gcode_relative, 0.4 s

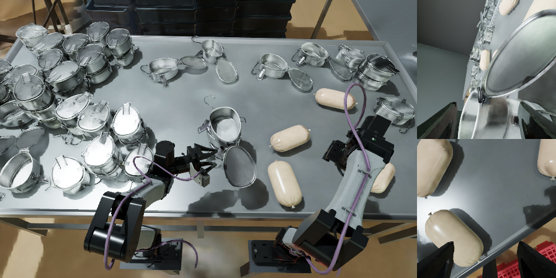R 246 -392 270, 33 -21 -92, -57 -82 -2, 57. L 275 17 216, 32 -94 -15, -36 2 -93, 55. Camera -125 39 969, 54 0 -84, 2 -100 2

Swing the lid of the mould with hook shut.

T1 G91 G1 X0.0 Y0.0 Z0.0 A0.0 B0.0 C0.0 S56.7
T2 G91 G1 X6.0 Y3.9 Z3.7 A-0.2 B-1.6 C0.8 S56.8
